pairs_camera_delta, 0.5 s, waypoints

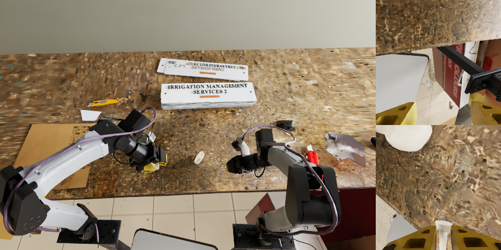R 166 170 913, -66 32 68, 73 5 68, 11. L -103 140 792, 54 54 65, 83 -45 -31, 43. Camera 914, 1 -57 -82

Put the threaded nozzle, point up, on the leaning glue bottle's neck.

R: position x=-60 y=-62 z=-22 rotation rx=-55.1 ry=+7.2 rz=+29.6 grip=-11 | L: position x=+64 y=+8 z=+44 rotation rx=+51.7 ry=+8.7 rz=+20.0 grip=+17
